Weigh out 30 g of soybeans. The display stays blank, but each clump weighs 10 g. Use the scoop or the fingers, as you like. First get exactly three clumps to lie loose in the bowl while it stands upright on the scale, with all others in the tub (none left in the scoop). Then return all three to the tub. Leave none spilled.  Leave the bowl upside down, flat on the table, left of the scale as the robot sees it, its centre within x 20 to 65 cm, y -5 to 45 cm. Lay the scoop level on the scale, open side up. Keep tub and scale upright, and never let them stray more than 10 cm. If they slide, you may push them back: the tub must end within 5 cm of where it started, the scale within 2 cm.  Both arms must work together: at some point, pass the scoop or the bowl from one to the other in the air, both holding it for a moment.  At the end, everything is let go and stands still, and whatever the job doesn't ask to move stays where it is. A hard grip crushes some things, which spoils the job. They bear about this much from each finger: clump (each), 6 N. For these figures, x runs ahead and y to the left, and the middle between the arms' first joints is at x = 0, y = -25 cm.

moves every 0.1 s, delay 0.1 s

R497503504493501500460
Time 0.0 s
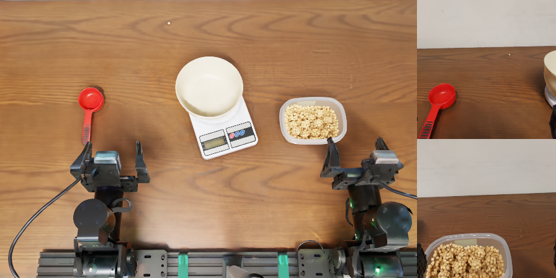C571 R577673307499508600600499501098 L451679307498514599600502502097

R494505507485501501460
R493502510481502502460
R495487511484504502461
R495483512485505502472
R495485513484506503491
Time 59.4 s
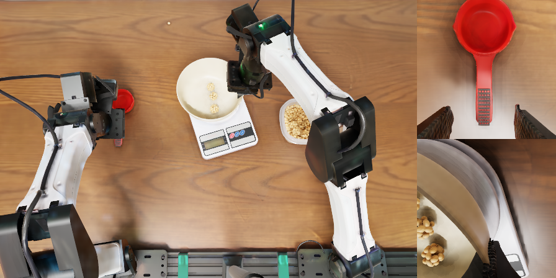C571 R521702347486599499599514500005 L442700327502592539600499497044

R498470503509500503497
R498467503510500504497
R497473504510500504497
R497480504508500503497
R497485503507500502497
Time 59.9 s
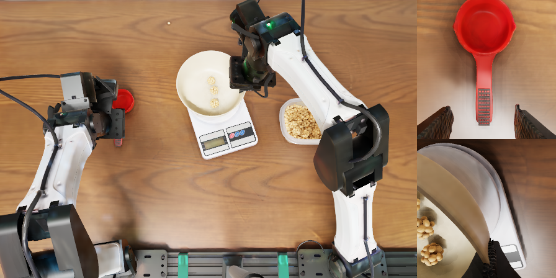C571 R522694347484598506599516501005 L442700327502592539600499497044

R497485503507500503497
R496483503507500503497
R496481503507500503497
R495481504508500503497
R496484503506500503497
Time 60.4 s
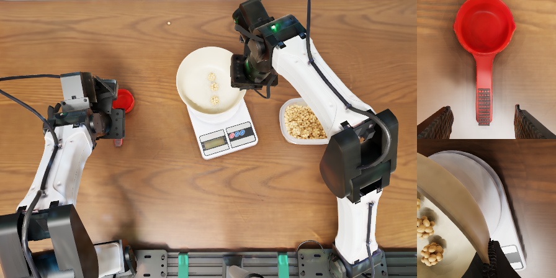C571 R522691348482598512598518502005 L442700327502592539600499497044

R496488501505500502497
R496490501504500502497
R496491501503500502497
R495491502503500502497
R495491502503500502497
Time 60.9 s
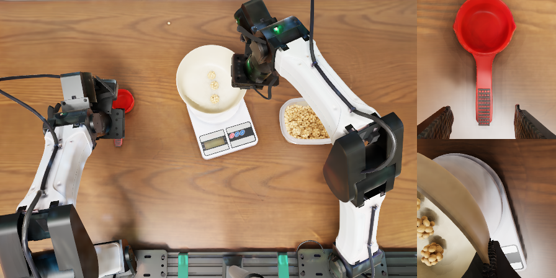C571 R522690348481597514598519502005 L442700327502592539600499497044

R496491503503500501497
R498493502
R498496502
R498497502
R498497502
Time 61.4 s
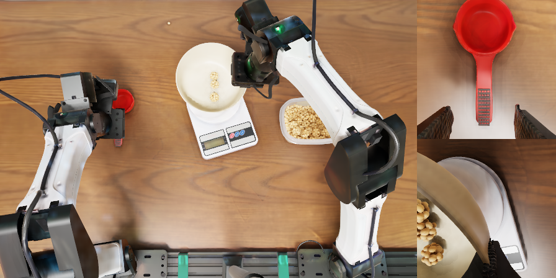C571 R522688348480597516598519503005 L442700327502592539600499497044

R498497502
R498497502
R498497502
R498497502
R499498501
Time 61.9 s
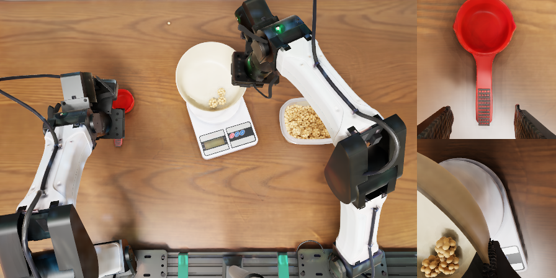C571 R521688349480597517598520503005 L442700327502592539600499497044

hold
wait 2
R510497502504494499497 L500513507500501500500
R520494505509489497497 L500526514500502500500
R520495503507489496497 L501528509497502500500
R530498502507487493497 L502535503494502499500
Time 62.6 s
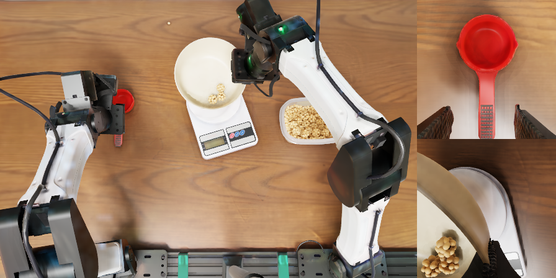C571 R521684351478595523597520510005 L442702332502590543600500496044

R537503504509485492497 L501534506496502500500
R543504505511482491497 L501534508496501500500
R546501504511480490497 L502535503494501500500
R544499504512479489497 L501527501495500499500
R542501504512478489497 L500521499496500499500
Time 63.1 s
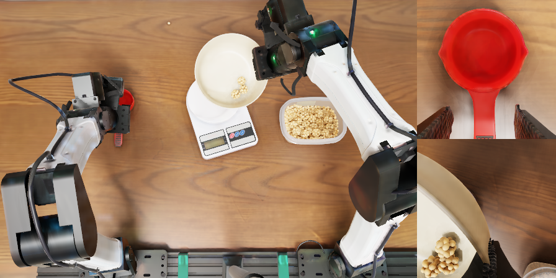C571 R534679355479591536595510530005 L442712336502591542600500494044

R540503503511477489497 L500515497496500499500
R540504502511477489497 L500513496496500500500
R538504502511477490497 L500512496496500500500
R536503501510476491497 L500512496496500500500
R534503500510476492497 L500512496496500499500
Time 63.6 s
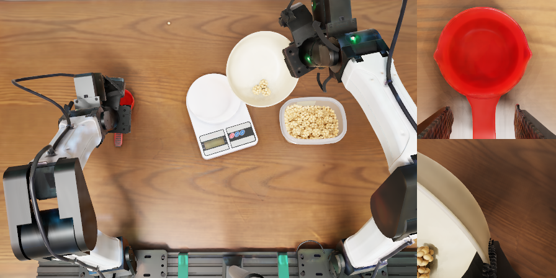C571 R549674360479584550585490551005 L442713336503591542600500494044

R533504500511475492497 L500512496496500499500
R532505500511475492497 L500509497497500499500
R531504500510475493497 L500505498
R529504500510475493497 L499502499499500500460
R527504500511475494497 L499501499499500500460
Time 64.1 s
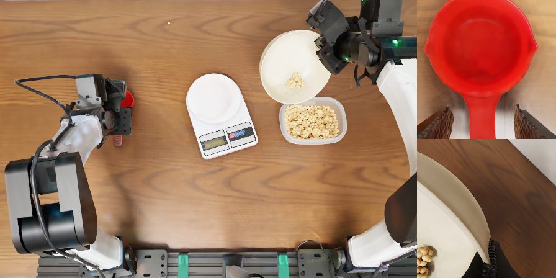C571 R564669364475576560568471567005 L443716335503592539600499494032

R515507497507481496497 L499501500500500500480
R504512493502486499497 L499500500500500500483
R496515492498491501497 L499487500500500500483
R497515492497494502497 L499477500500500500483
R499516493497496503497 L499472502
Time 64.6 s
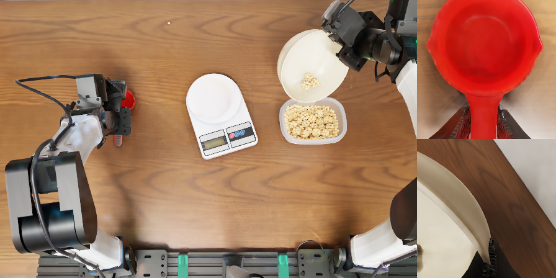C571 R570667366469572563554459573005 L443716334503593537600499494018

R499516493496497503497 L499466508504500501490
R500513495497498502497 L498461514507500501490
R501508497 L497459516509500501490
R501507498 L497462516509500501490
R501504499 L498466514508500501490
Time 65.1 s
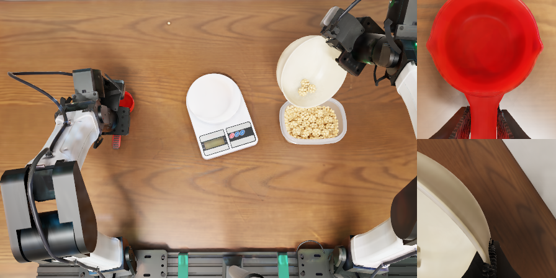C571 R569670364466572560552462576005 L443711332504594533600498494018

R501503500 L499469513507500501490
R500502501 L498469512507500501490
R500502501 L498468513508499501490
R500502501 L498467513508499501490
R501502501 L498470513508499501490
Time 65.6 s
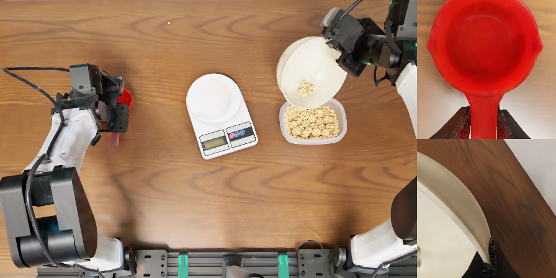C571 R569670363465572560552462576005 L443707332504594533600498494018

R501502501 L498474513508500501490
L498477511507500501490
L498477511507500501490
L498477511507499501490
L498477511507499501490
L498481510506500501490
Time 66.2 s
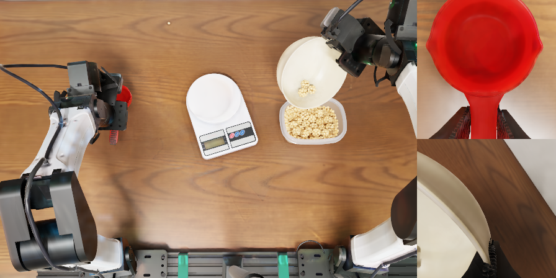C571 R569670363465572560552462576005 L443704333503594535600499494018

L499489505503500500490
L500497501
hold
hold
hold
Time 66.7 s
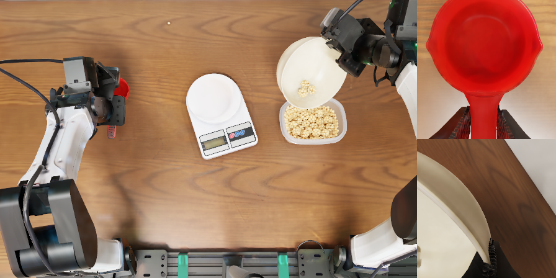C571 R569670364465573559553463576005 L443700335503592539600499494018

hold
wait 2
R501499496504501502497 L515500503500503500490
R503498493509501503497 L530500506500506500490
R503498486510500505497 L539500507500508500490
R500489482511499506497 L541502507500508500490
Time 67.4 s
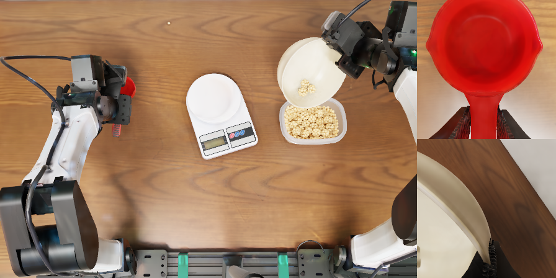C571 R571674364466569563554459574005 L448699337505592539599500489018

R497481482514498507497 L540504507499507500490
R496481482514498507497 L542506508498507500490
R495485484509498506497 L530509506497504500490
R496488484508498506497 L529513504496504501490
R497487486510498506497 L532513503496505501490
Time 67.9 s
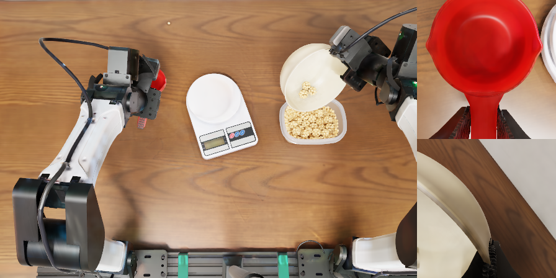C571 R573672360463557573557452567005 L464697340511591541597499476018

R498487484511499506497 L541512505496507501490
R496487486508498505497 L531512503496504501490
R495488485507498505497 L530513504497504501490
R497487486509498505497 L532513505497505501490
R498488484510499505497 L540513506496507501490
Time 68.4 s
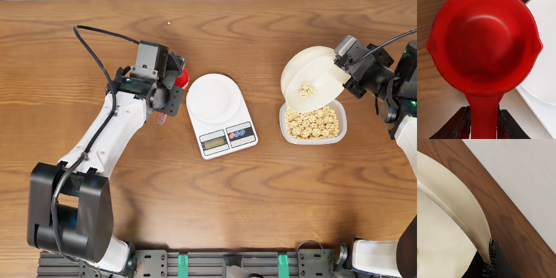C571 R574671357460546579559447561005 L478696343515591540594499467018

R497489486507498504497 L531514504496505502490
R496490486507498505497 L530515504496505502490
R497488487509498505497 L533515504497505502490
R498489484510499505497 L540515506497507502490
R499491482510498506497 L538520504497507502490
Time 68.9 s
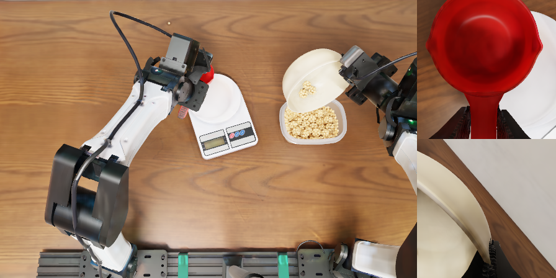C571 R575670354458535584561442554005 L493696346519591538590499457018

R499492481511498506497 L533525504496506502490
R499494481510498507497 L519532501496503502490
R498495480510498507497 L510535500497501502490
R499495480510498507497 L503531499497499502490
R500496480509498507497 L500531494496499502490
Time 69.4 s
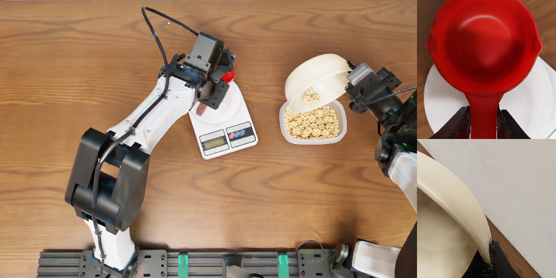C571 R577668349457516589564436543005 L504700349522590537587499450018

R500500481508498508497 L498531491494499503490
R501504482507499508497 L498530490494499503490
R500510488501499507497 L498529489494499503490
R499511493497499506497 L498528489494499503490
R498506496497500504497 L498528489494500503490
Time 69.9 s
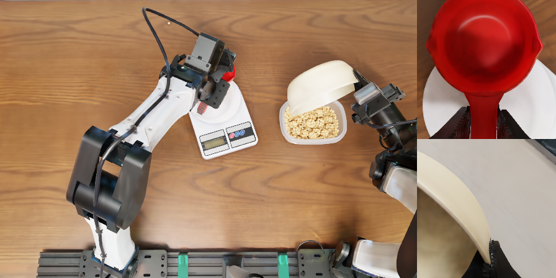C571 R578666343455500589567434534005 L504701350523590538587499451018

R499504497498500503497 L498527490494500503490
R500504497 L498523491495500503490
R500503498 L498513495497500502490
R500491498 L499503499499500501523
R500478499 L500501500500500500523
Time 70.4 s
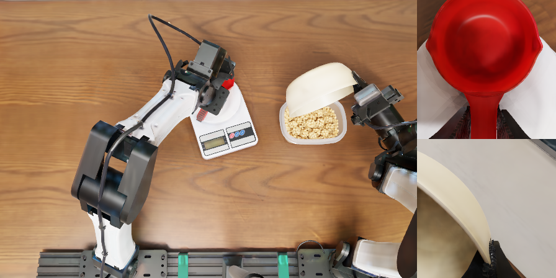C571 R578667342455501589569437536005 L504707347520592534587499450020

R500462499 L500484500500500500518
R501444501506501498497 L500468500
R502450503508501497497 L501459503
R502463503508500497497 L506450512506500497500
R502479503505501498497 L505452511507500497500
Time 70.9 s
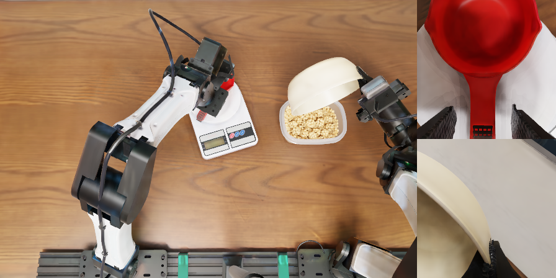C571 R577659341455504589570439538005 L502705344517594528587499451039

R502484503504500498497 L504456509507500497500
R501483503504500498497 L504458509507500496500
R501483503504500498497 L504459508507500496500
R501485502504500498497 L504459508507500496500
R500489501503500499497 L504459508507500496500
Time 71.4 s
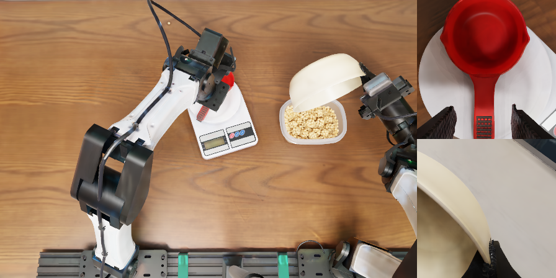C571 R578657342455502589570438537005 L503700345517595528587499451039

R500494500 L504459508507500496500
R500497500 L504461507507500496500
L504464507507500496500
L503466506507500496500
L503468506507500496500
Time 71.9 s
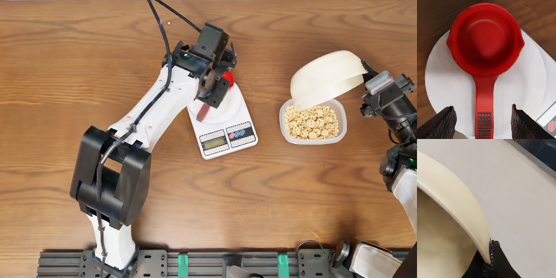C571 R578655342455501589569437536005 L503697346517595528587499451039

L503468506507500497500
L503469506507500497500
L503469506507500497500
L503473505506500497500
L502483503504500498500
L501496500
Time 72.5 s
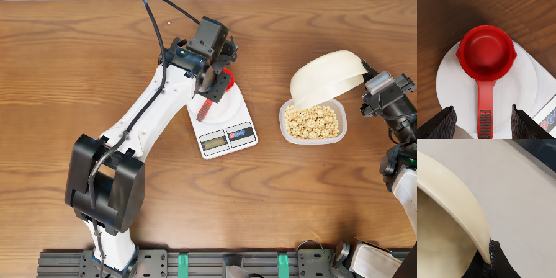C571 R578655342455501589569437536005 L504689347520592534587499451039

L500503499
L500504499
L499504499
L499504499
L499504499
L499504499
L499504499
L499504499
L499504499
L499504499
L499504499
L499504499
L499504499
L499504499
L500502500
hold
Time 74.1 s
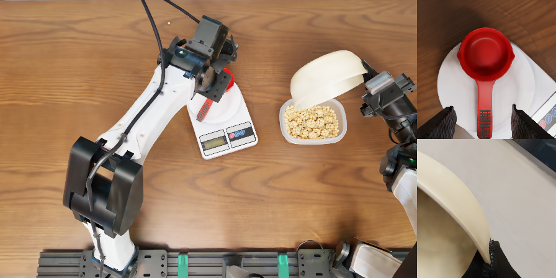C571 R578655342455501589569437536005 L504688347520592534587499451040

hold
L495495500506500502500
L491489499513500503500
L485480496519500505500
L484467496523501506500
L483463497525501507500
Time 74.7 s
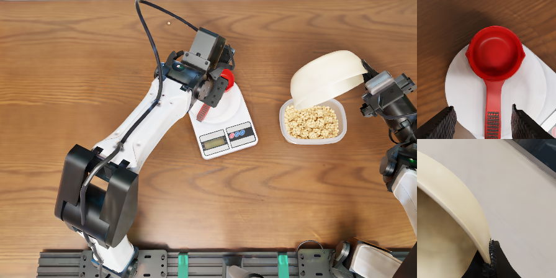C571 R578655342455501589569437536005 L501688347517588545588507452040

L482467497525500508500
R486502506500502502497 L482474496521500509500
R473503512499503504497 L483477496519500509500
R467506515498505505497 L485479497517500508500
R467510518496507507497 L486479496516500507500
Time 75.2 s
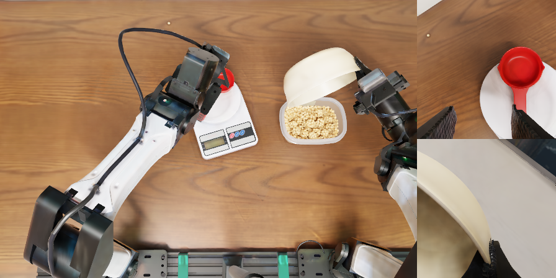C571 R572654344454499589569438536005 L496679346512571570587527458040

R470513521496510508497 L486479496515500507500
R469517523494510508497 L487479496516500507500
R483516519494510506497 L491483497511500505500
R483512519496510506497 L491484496511500506500
R477510520497510506497 L490483497513500505500
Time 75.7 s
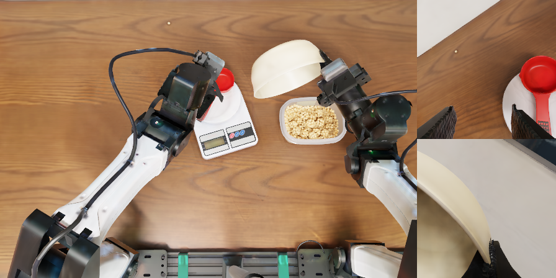C571 R558656349457499590575444535005 L492674346508557582585539464040

R466512522496509507497 L489480496515500506500
R479512517496508505497 L491484496511500505500
R481511517496509506497 L491484496511500506500
R476510519497510506497 L491484497512500506500
R465512521496509507497 L489481496514500506500
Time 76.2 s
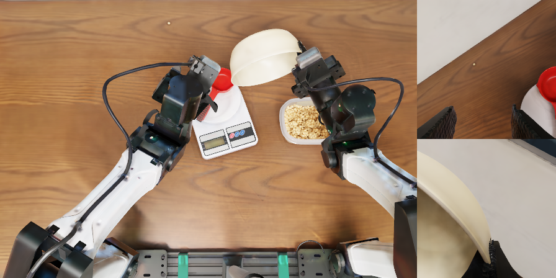C571 R546657355463498593581450531005 L489669345505543590584548472040

R477513515496507505497 L492485496510500505500
R479513515497508505497 L491486496510500506500
R474512517497509506497 L491484497512500506500
R463513519496508507497 L489482496514500506500
R475513513496507505497 L490487497510500505500
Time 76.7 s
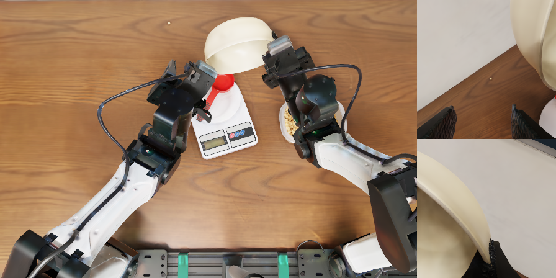C571 R533658362468497595586456527005 L486664345504527596581555481040

R480513512496507504497 L490488498509499506500
R480514513496507504497 L492487499510499506500
R474516513496506504497 L491486500511499505500
R476519510496505503497 L491489500509499506500
R483518507496505502497 L491494500506499505500
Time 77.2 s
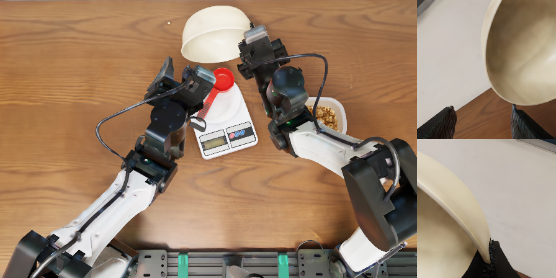C571 R522659367473496596590463523005 L485659344505512599579560489040

R491516504496504501497 L494496505504498505500
R495514502497503500497 L498497508503499504500
R496514501497502499497 L500499510502499503500
R495515501497502498497 L501498511502499503500
R494515500497501498497 L501494512503499502500
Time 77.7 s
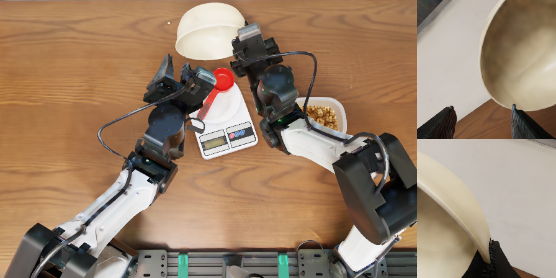C571 R521659368477496597591465521005 L485658345504507600577563492040

R494515500497501498497 L502492512504498502500
R495513499497500499497 L503489513504498502500
R497508500 L502487511504499501500
R499503500 L501486508504499500500
L501487507503499500500
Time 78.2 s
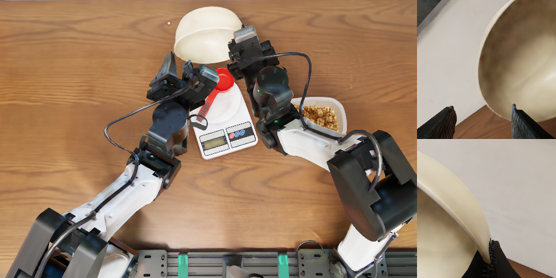C571 R519663368477499597591464521005 L486660347503505600576565494040

L501488507
L500488507
L500489506
L500493504
L499497503
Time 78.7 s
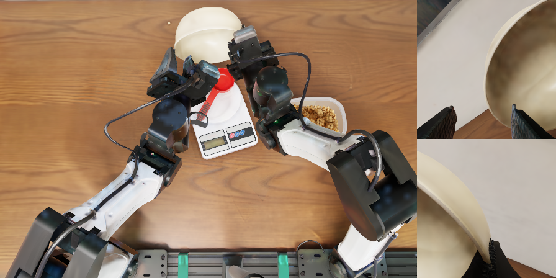C571 R519663368477499597591465521005 L486657348503503600576565496040

L499499502
hold
hold
hold
hold
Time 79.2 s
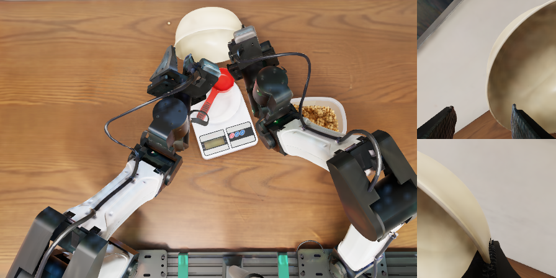C571 R519663368477499597591465521005 L486656349503503600576565496040

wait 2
L501501513
L501501524
L502502523
L503500520
L506498517502503499500
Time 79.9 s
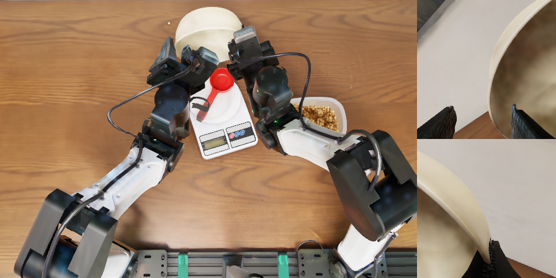C571 R519663368477499597591465521005 L485658356499504600576566498040

L506497517502504499500
L506498513501504499500
L506498509501504499500
L506498507501503499500
L505499508501503500500
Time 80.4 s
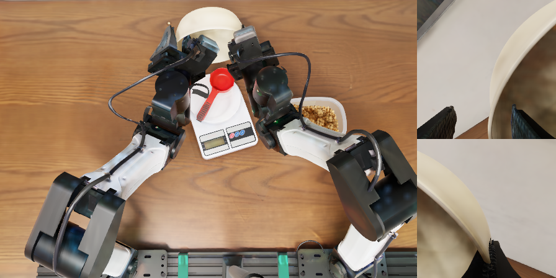C571 R519663368477499597591465521005 L485658362500504600576565498040

L505499508
L504499508
L505498506501503499500
L505498505501503499500
L505498503501503499500
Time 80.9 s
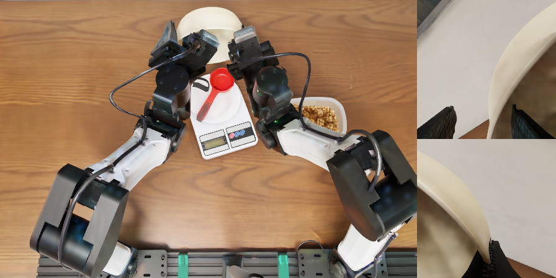C571 R519663368477499597591465521005 L485658365500504600576565498040

L505499501
L504499500
L504499500
L504499500501502499460
L503499500501501499460
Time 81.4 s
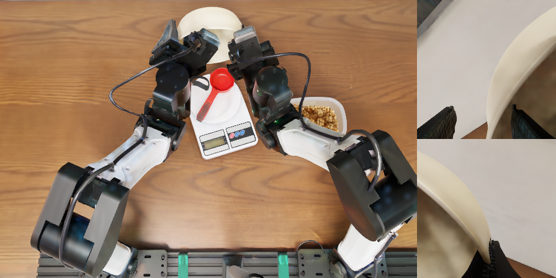C571 R519663368477499597591465521005 L486657365502503600576565497027

L502500500500501500485
hold
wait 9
R501501499500501499537
R501501499500501499537
R504502485500500499523
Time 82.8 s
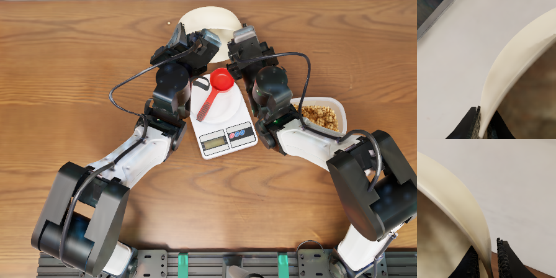C571 R519663368477499597591465521028 L487657366503503600575566496004

R507502472
R510502459
R511493453
R510488461503501502500
R510492467502502502500 L485502503501497501497
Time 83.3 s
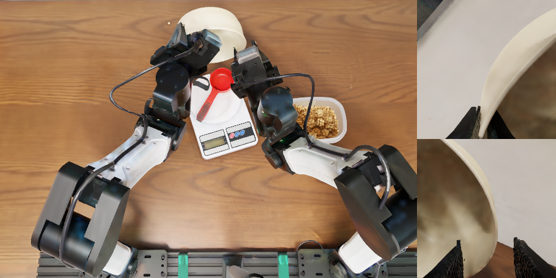C571 R521665357476500597590463523040 L487658366503503600575566496004

R510496470 L470504506501495505497
R510497471 L461506508502494508497
R508495480 L458511507501494511497
R506494488 L461517506499495513497
R505496493 L461521505498495514497
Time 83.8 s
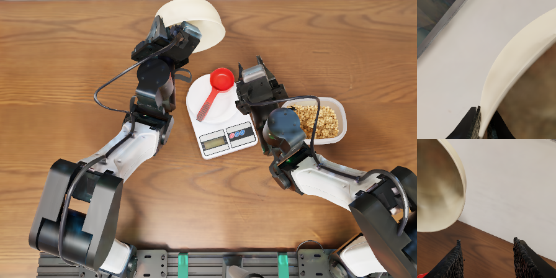C571 R523664348477500597591463522040 L474656369494498600572569506004

R504497493 L460521505498495515497
R503496493 L460520505498495515497
R503496493 L461520505498495515497
R502496495 L461519505498496515497
R502498497 L461519505498496515497
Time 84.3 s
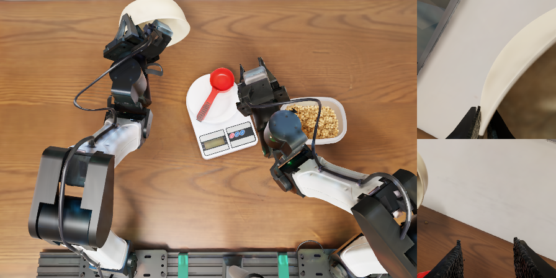C571 R524664347477499597591464521040 L455659373483495598560579515004

L461518505498496515497
L462517506498495514497
L462514507498495514497
L462510508500496514497
L461504509502496514497
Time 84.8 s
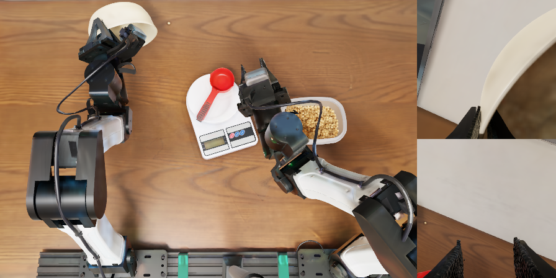C571 R524663346478499597591464520040 L437666375474493596546587518004

L461502510502496515497
L462503510501495515497
L462503510501495515497
L462504510501495514497
L461504510501495514497
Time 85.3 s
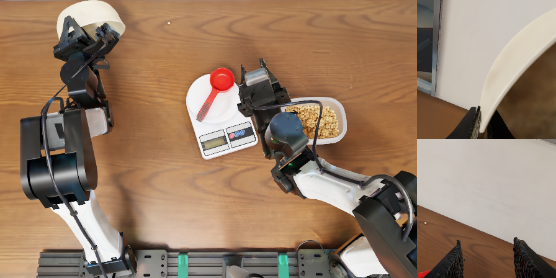C571 R524663346478499597591464520040 L419669379467487593530592524004

L461504509501495514497
L461504509501495515497
L461504509501495515497
L461505509501495514497
L461505509500494514497
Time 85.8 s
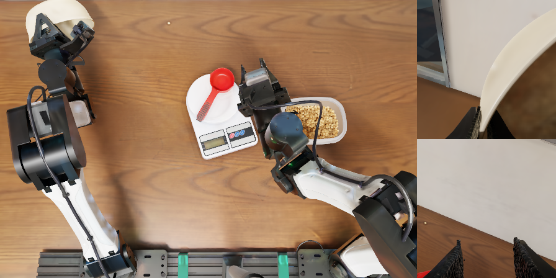C571 R524663346478499597591464520040 L401671383460479589514595528004

L461505509500494514497
L461505509501494515497
L462506508501495514497
L465508507500495513497
L479505504499497510497
